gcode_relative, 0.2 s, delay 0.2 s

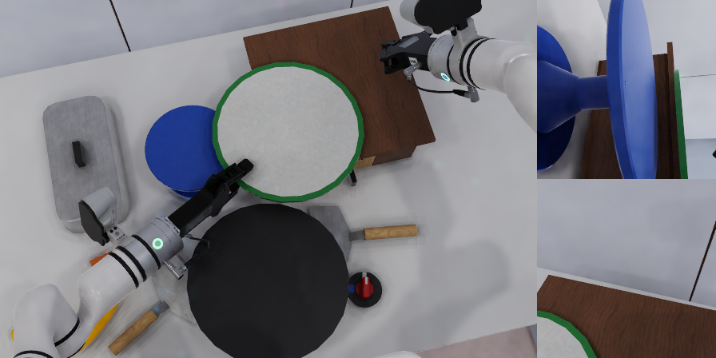R 542 -263 181, 61 20 -77, 31 -95 -1, 0. L 432 -18 118, 49 -83 -25, 12 -21 97, 26. Camera 109 27 1024, 32 -8 -94, -25 -97 0

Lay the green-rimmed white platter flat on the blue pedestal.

T2 G91 G1 X0.0 Y0.3 Z0.0 A0.0 B0.0 C0.0 S0.0
